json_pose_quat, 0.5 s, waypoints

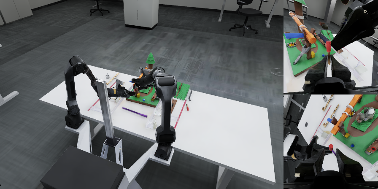R 313 4 172, 6 63 -77, 57 -66 -49, 35. L 296 28 131, 67 -67 -33, -59 -74 32, 7. Camera -614 -423 926, 72 31 -62, 38 -92 -1
{"right": {"position": [0.313, 0.004, 0.172], "rotation": [0.311, -0.901, -0.274, -0.130], "gripper": 0.035}, "left": {"position": [0.296, 0.028, 0.131], "rotation": [0.310, 0.796, -0.179, 0.488], "gripper": 0.007}}

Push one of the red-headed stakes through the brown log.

{"right": {"position": [0.321, 0.015, 0.163], "rotation": [0.312, -0.900, -0.267, -0.144], "gripper": 0.032}, "left": {"position": [0.296, 0.029, 0.131], "rotation": [0.309, 0.796, -0.178, 0.489], "gripper": 0.000}}
